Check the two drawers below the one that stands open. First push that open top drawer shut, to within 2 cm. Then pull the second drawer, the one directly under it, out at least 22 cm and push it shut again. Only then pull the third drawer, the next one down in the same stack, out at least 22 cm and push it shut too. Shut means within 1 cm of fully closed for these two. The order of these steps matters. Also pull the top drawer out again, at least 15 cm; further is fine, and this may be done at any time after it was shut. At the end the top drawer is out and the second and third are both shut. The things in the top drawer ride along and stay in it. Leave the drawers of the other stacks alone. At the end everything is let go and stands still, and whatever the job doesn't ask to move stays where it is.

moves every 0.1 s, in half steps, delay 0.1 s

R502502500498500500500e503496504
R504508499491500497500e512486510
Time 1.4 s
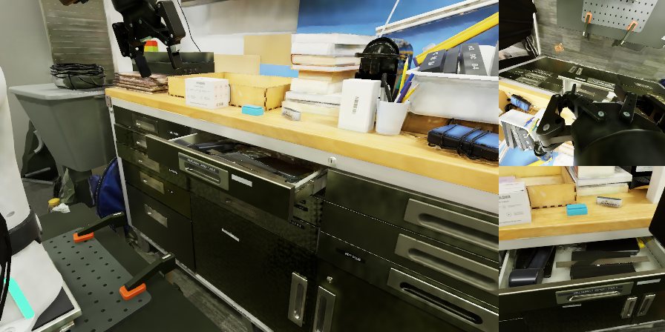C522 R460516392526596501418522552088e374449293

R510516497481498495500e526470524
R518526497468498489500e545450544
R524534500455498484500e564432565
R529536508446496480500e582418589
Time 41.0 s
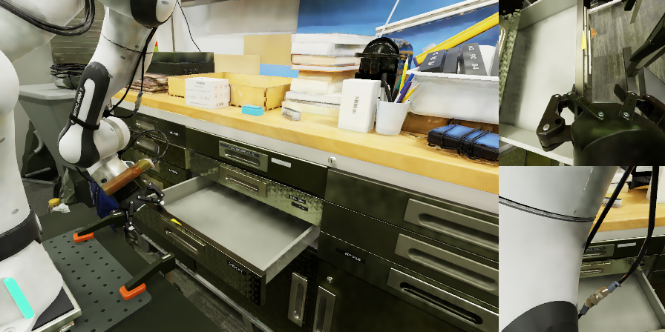C522 R434625429562576482438534429088e441472400

R463512510505496503500
R466512513505496503500
R470512519503496504500
R473512520503496504500
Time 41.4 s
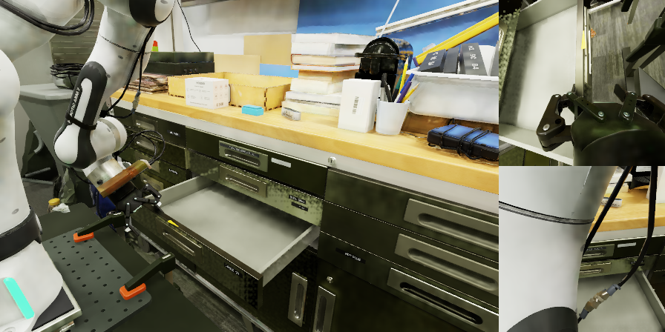C522 R432625428562576482438534429088e440472400

R475512522505496503500
R475512524505496503500
R475512524505496503500
R475512522503496504500
R481512519
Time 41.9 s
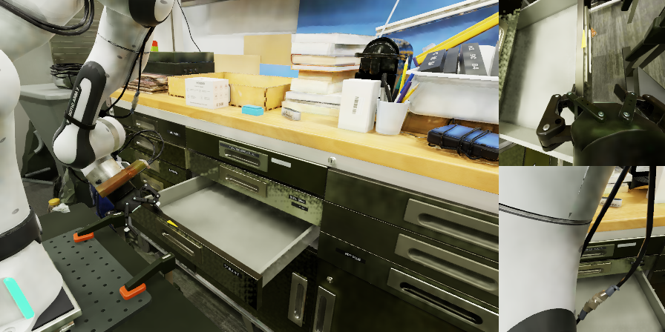C522 R431624428562577483438534429088e440472400

R485514518
R488514516
R494512511
R497510509
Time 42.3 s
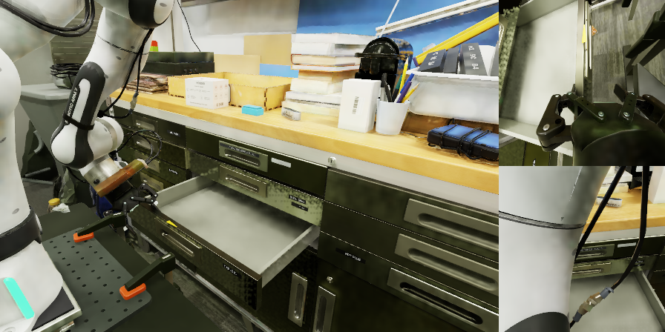C522 R430625430562577484439535429088e439473401

R499508504
R501506504
R502504502
hold
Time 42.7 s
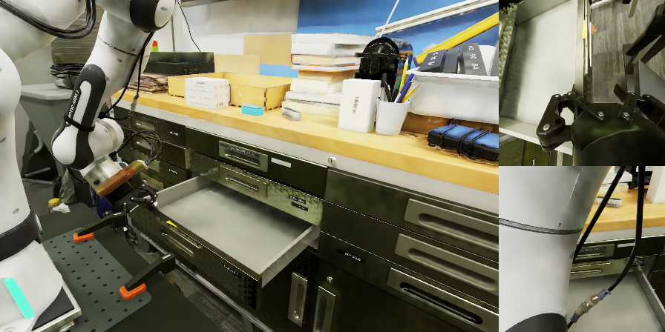C522 R429626431561578485439534429088e440474402

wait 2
R504498497
R518482515
R533466533
R548450550
R557436560
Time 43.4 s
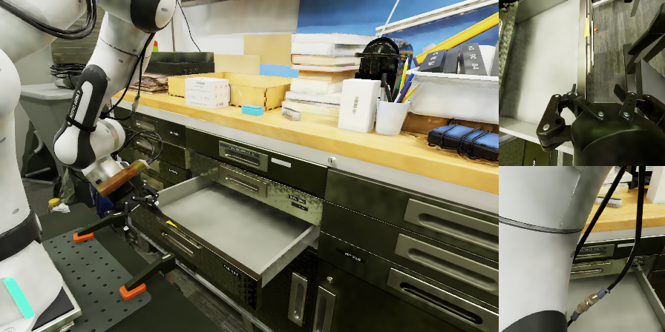C522 R430626433561578485439534429088e440474401

R554436553510502486500
R547442542521504475500
R535448531529504461500
R532454528535506452500
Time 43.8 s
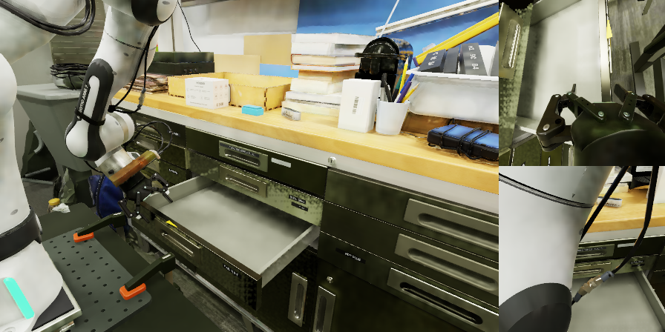C522 R437621440564576488439540431088e441472400

R535456531539506448500
R543456542540506445500
R560458562543506447500
R577460582543508447500
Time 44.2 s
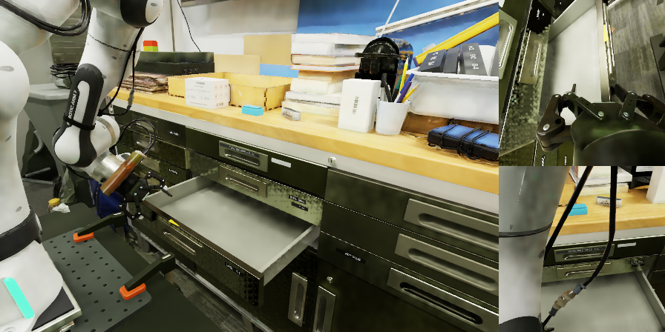C522 R438618442578562497448562441088e433474404

R589464596543510449500
R596466605541510451500
R587470594534508459500
R582472591533508461500
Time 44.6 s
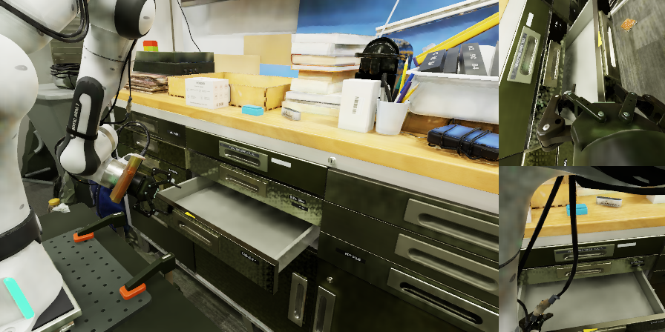C522 R447615452589545503461581456088e427480408

R580474587533510463500
R571476581531510465500
R573478582533510463500
R573480586537510460500
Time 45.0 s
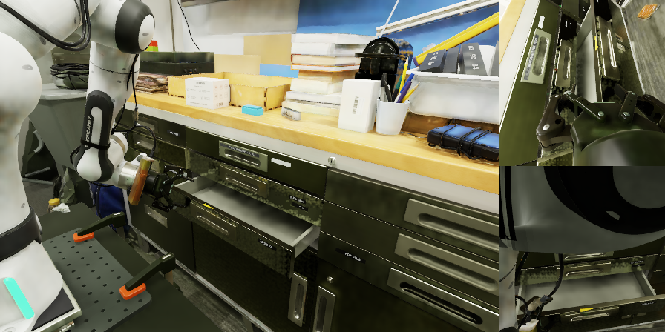C522 R457614462595532505471591469088e425488411

R564482575531508465500
R562484574535510462500
R557484570539512460500
R543484556531510467500
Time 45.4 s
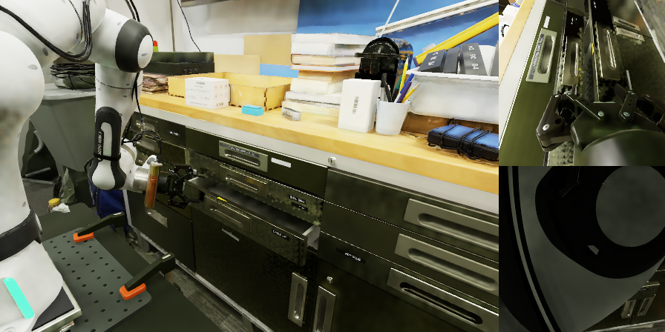C522 R466614472599515504485598485088e421500414

R534486550535510464500
R528486540539512462500
R524486537537510462500
R521488535535510466500
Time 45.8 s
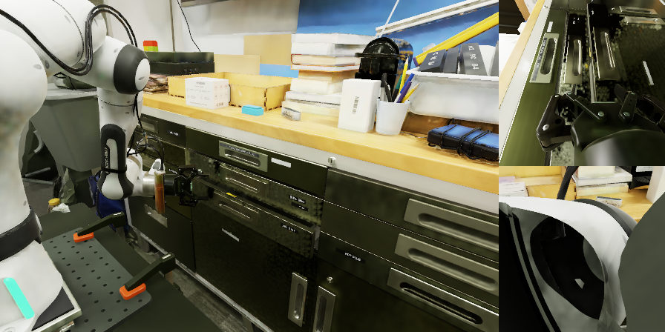C522 R470614476600503502497600499088e418510415

R521488535524506474500
R521484535518506483500
R523480533512504488500
R523476533509504491500
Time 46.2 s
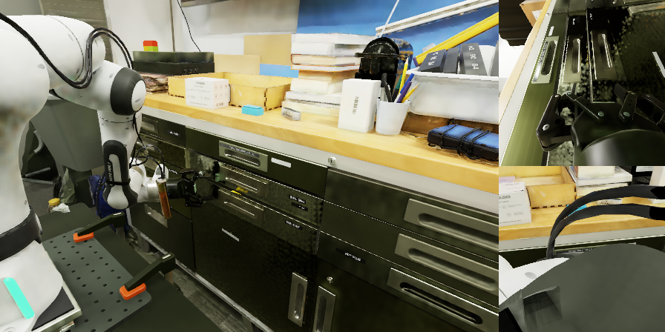C522 R472616479600494499506599509088e415521414

R518474528505502491500
R518474528503502491500
R518474528503500493500
R521474531503500493500
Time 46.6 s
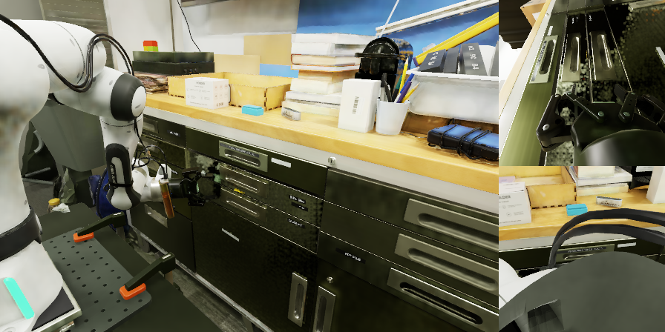C522 R474616481600493498507599511088e415524414

R525474535503500493500e491514497
R525474535503500493500
R525474535503500493500
R525474535503500495500
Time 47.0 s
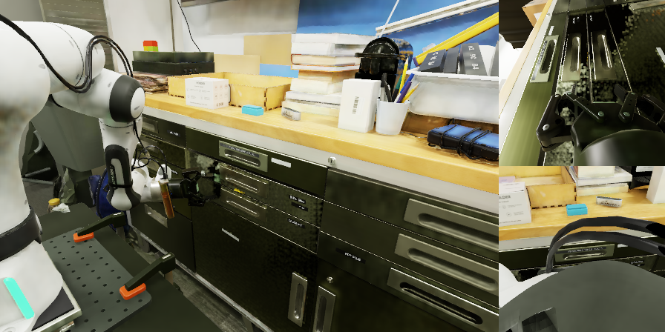C522 R474616481600492498509599510088e414525414

R525474535
R525474535506498497500
R525474535506498497500
R525474535506498497500
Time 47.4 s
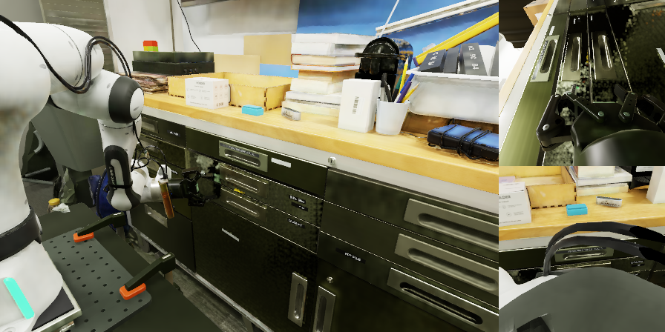C522 R474616481600491497509599509088e414526414

R525474535506498497500
R503474508506498497460
R479474481506498497460
R468458450506500497460
R460442423504504497460
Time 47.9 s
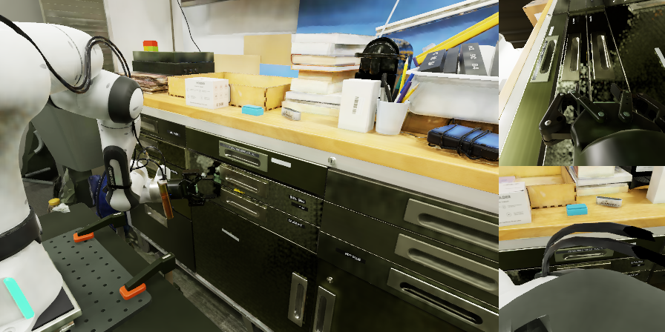C522 R472616480600492498509599510071e413525414

R476406408502508500470
R496374406500512502479
R523350412498514502489
R544338415499516504500
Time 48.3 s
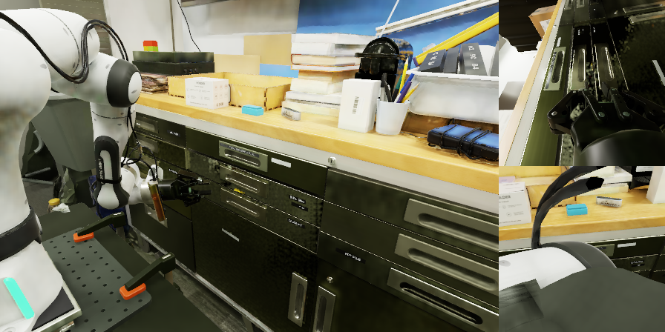C522 R469610471599491495510599510036e414515415

R559338420499518506500
R564342424499518506500
R566356440499516506500
R566368454497514507500
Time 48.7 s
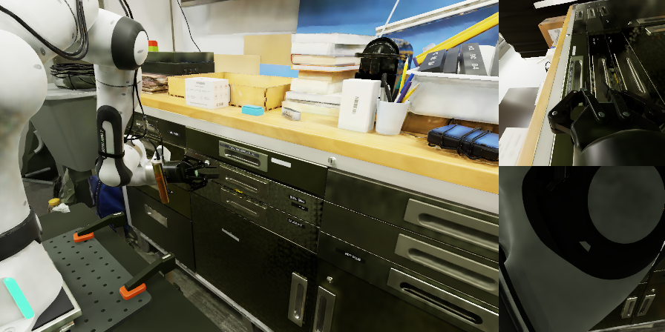C522 R479589462599492486510599509036e421494413

R556404480497508507500
R546434497497506507500
R526458500497504507500
R514472500
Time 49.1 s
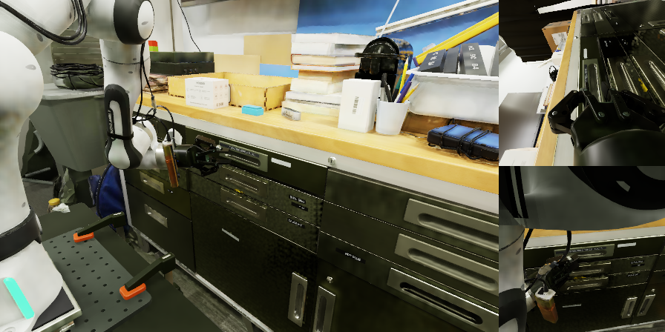C522 R487580461598494483508599509036e425484410

R506478497
R504478497
R504478497
R503478495
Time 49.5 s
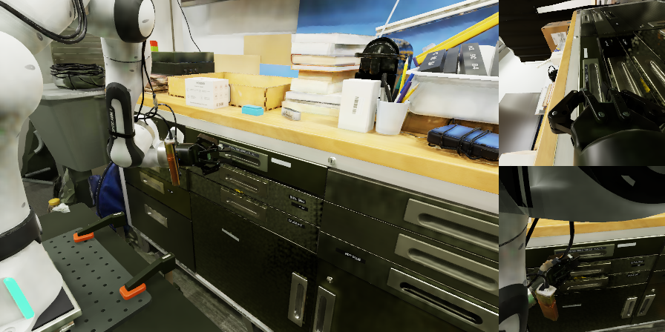C522 R487579461598494482507599508036e426483410

R503478495
R501482496
R501490494
R501496494
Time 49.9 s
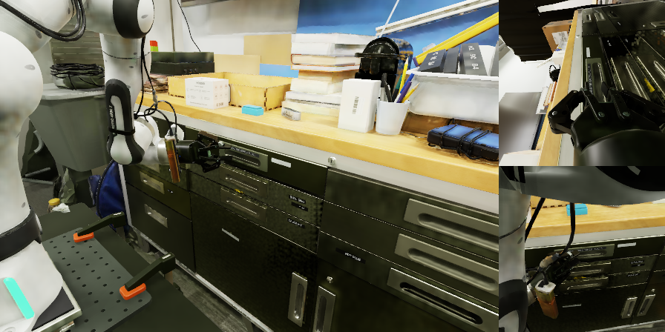C522 R488576462598495483507599508036e426481409

R499502494
R499504496
R498504498
hold
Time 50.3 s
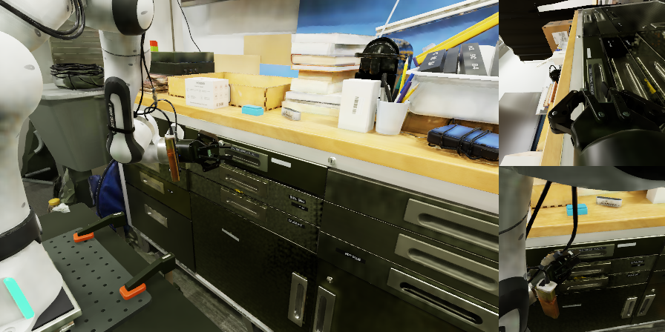C522 R488576461598495483506600507036e426480409

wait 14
R505504505
R509504509
R512502512
R516502516
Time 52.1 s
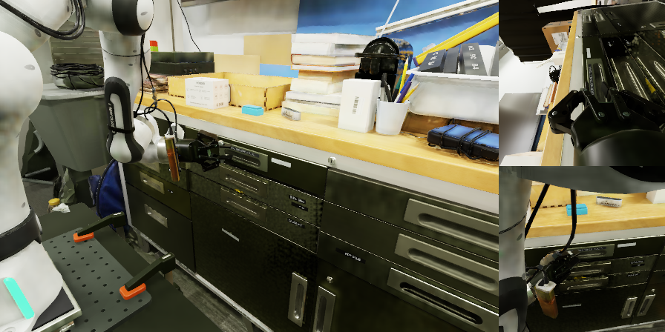C522 R488576461598495482506599508036e426481409

R516502516
R519502517
R519500519
R519498521
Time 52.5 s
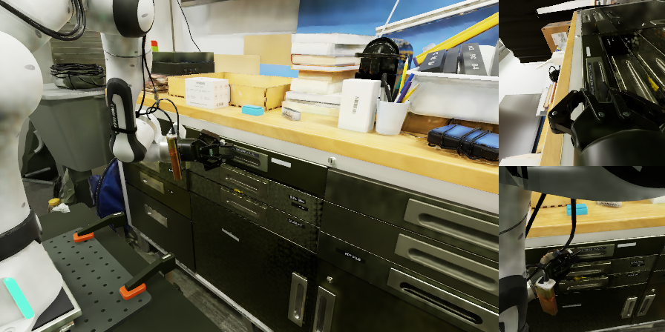C522 R489576463598495481507599510036e426482409

R519496521
R522494523494496499500
R522494523494496499500
R522494525494496499500
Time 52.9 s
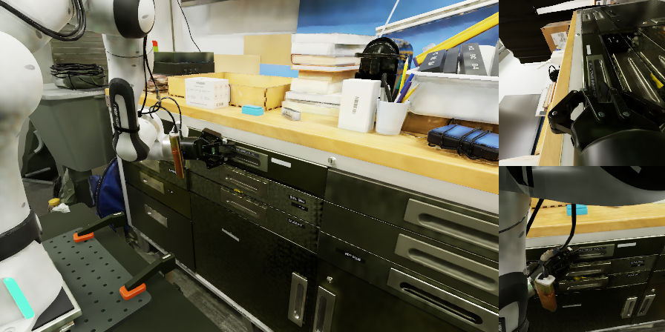C522 R491575464598496480506599510036e426482409

R524492527494496499500
R500500500500500500500
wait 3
R505500505498498498464
R509502509494496499464
R510502511494496499467
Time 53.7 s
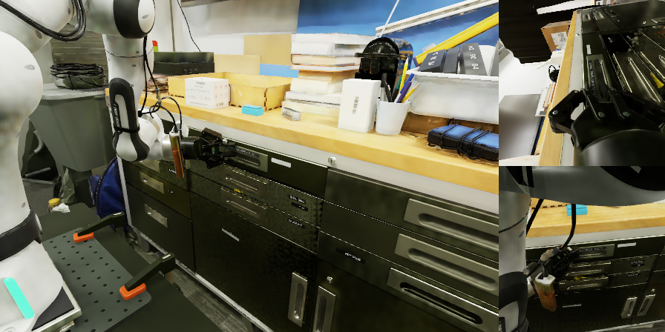C522 R490575464598496480507599510028e426482409

R512502512494496499477
R509500509494496499477
R507498505494496499477
R500494498494496499490
R492490489494496499490
R480488475494496499490
R466488459494496499490
R446488437494496499490
R431488417494496499490
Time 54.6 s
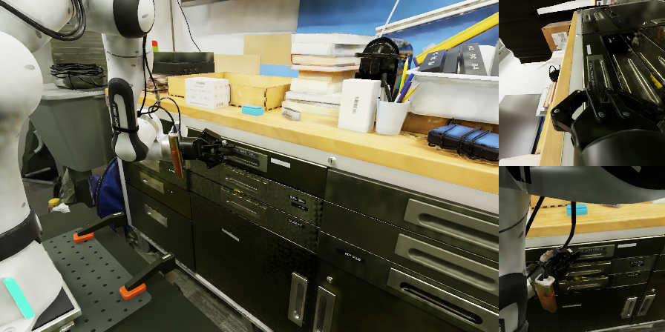C522 R489575463598495481507599510023e426481409

R436488425
R431486417
R429486416
R434486421
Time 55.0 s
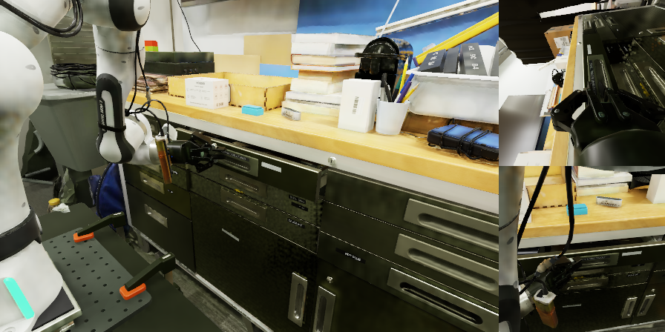C522 R481575454598495481507599509023e424477408

R429486416
R426486412
R434486421
R436486423
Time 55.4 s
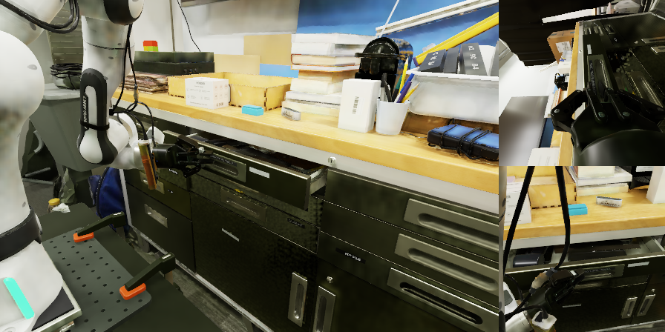C522 R474575445598495481507599509023e422474407

R443486432
R450486439
R463486453
R468486458
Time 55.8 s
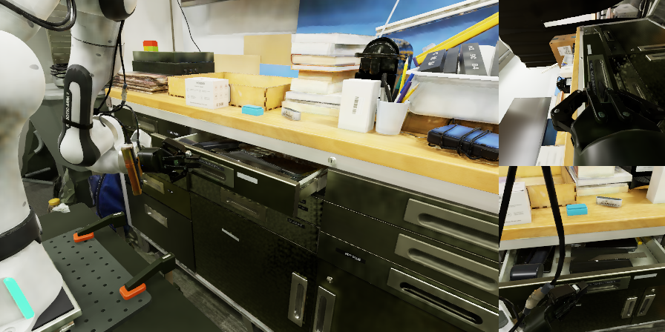C522 R466575437598495481507599509023e420472406

R472486464
R475486465
R475486467
R477486469
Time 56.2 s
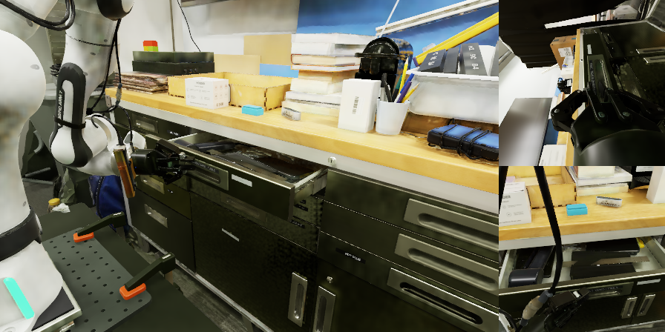C522 R463575434598495481507599509023e419471406

R477488469
R479492471
R479494471
R482494474
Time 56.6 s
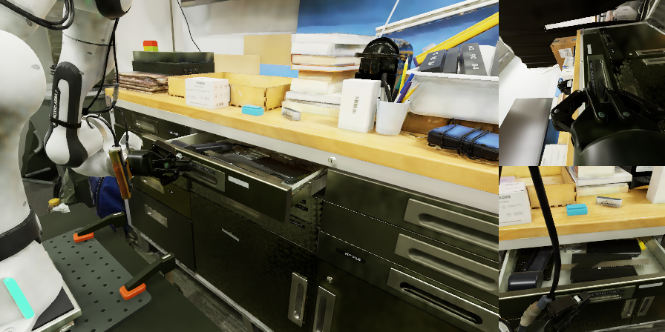C522 R461575431598495481507599509023e418471406

R485494478
R487494482
R489494483
R489494483
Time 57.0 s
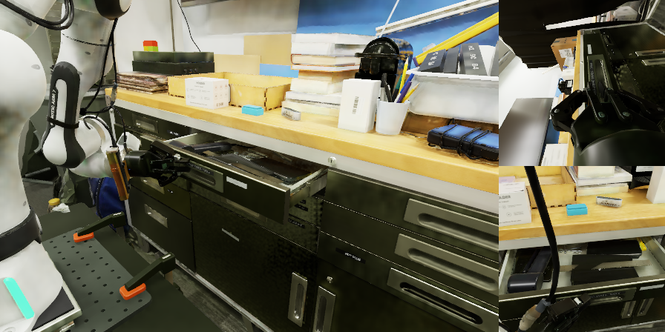C522 R461575431598494481507599508023e418471406

R489494483
R492494485
R492494487
R494494489
R497494492
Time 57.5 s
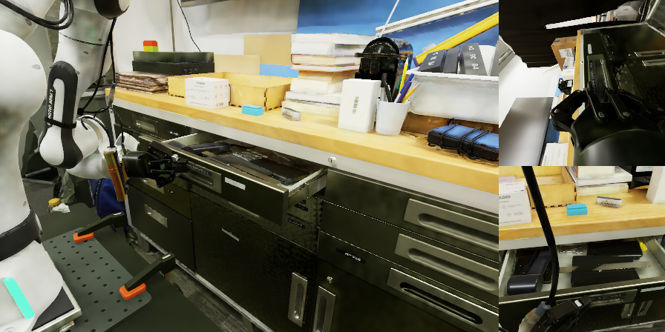C522 R460575429598494482507599508023e417471405

R501494496
R504494499
R506494501
R506494501
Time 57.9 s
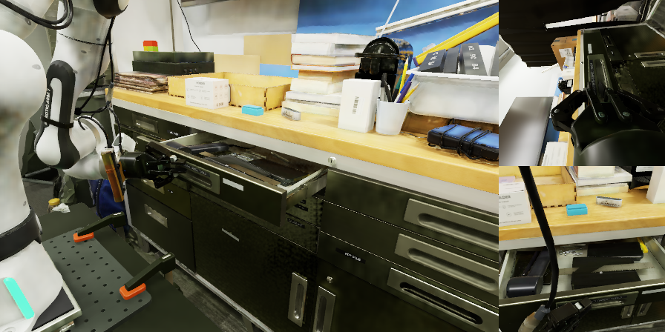C522 R459575428598494483507600507023e417470405

R506494501
R492496487502502500540
R479496471502502500540
R475494467500502500540
R474494478500498502540
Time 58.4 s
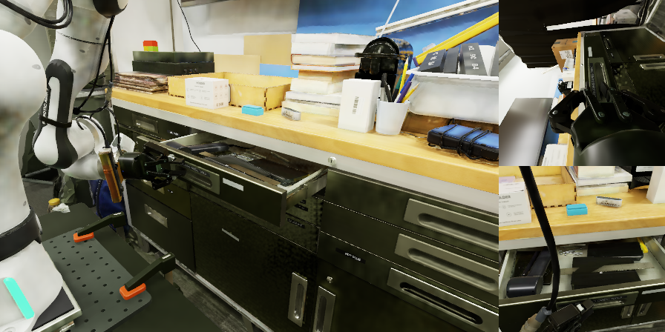C522 R458575425598495481506600506037e417469405

R476488485497496505540
R478484487493496507537
R480470487488498514529
R482460489481498519520
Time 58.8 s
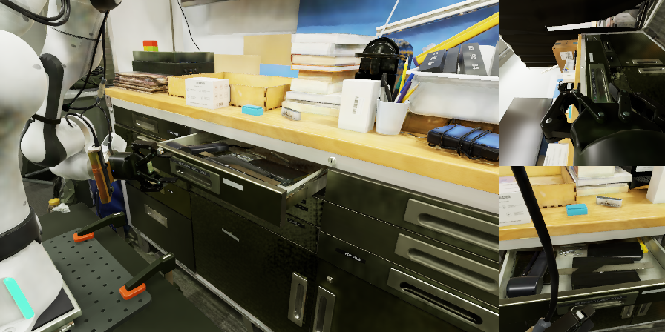C522 R454573421598496482505600503073e416466403

R489450496477498524511
R496444499478498526500
R501460504485498520500
R505476505492498515500
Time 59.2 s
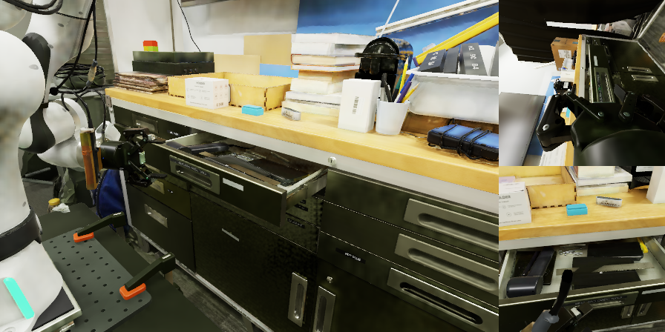C522 R451566419598502482496600492088e416458397

R503494508497498509500
R503506510499500506500
R500510512
R500512514
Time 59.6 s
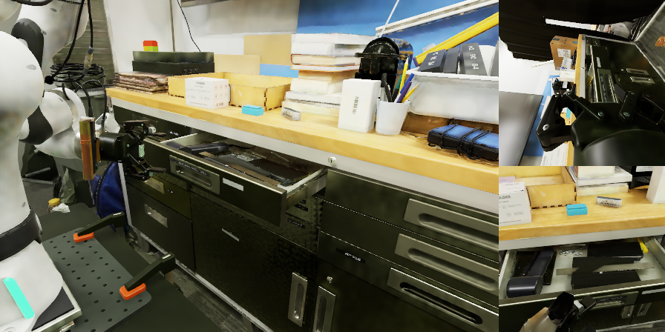C522 R452563418598505482493599489088e416453392

R500510514
R500506514
R500504514
R500504512
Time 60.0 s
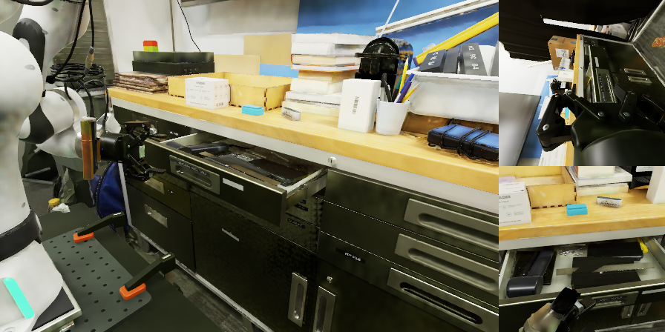C522 R452564418598507481491599489088e416453392

R499504508
R501504504
R500504502
R500506500
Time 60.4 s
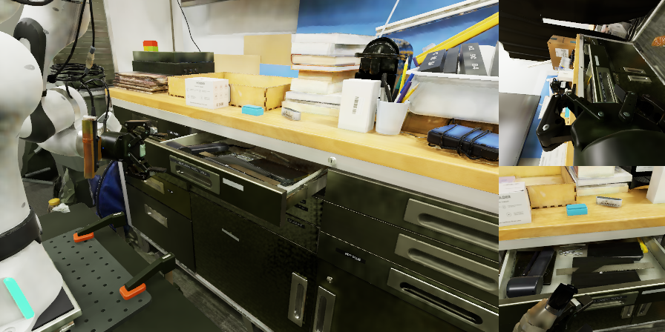C522 R452564420598507481491599490088e417453392

R500504500
hold
hold
hold
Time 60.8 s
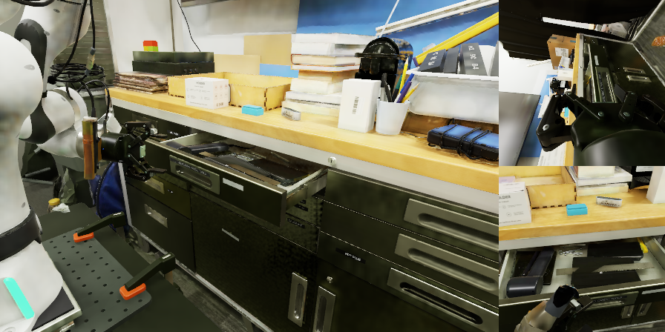C522 R452564420598507482490599489088e417453393

hold
hold
hold
hold
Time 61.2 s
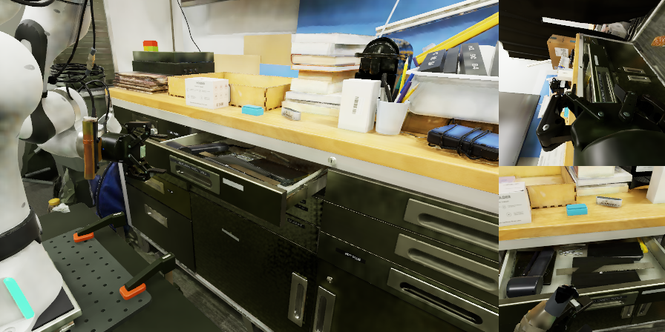C522 R452565420598508482490599489088e417453393

hold
hold
hold
hold
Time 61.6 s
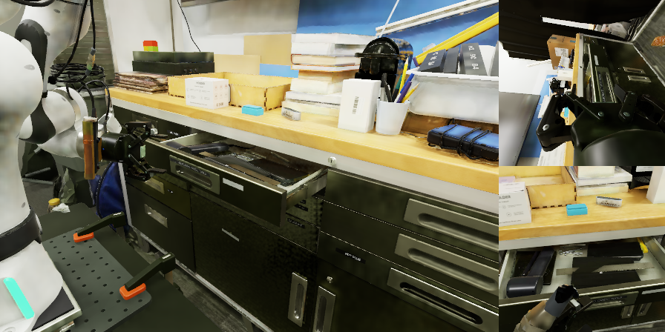C522 R452565420598508482490599489088e417453393

hold
hold
hold
hold
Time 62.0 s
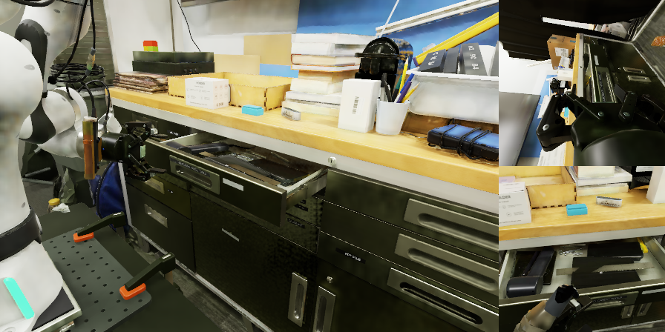C522 R452564420598507482491599489088e417453393

done
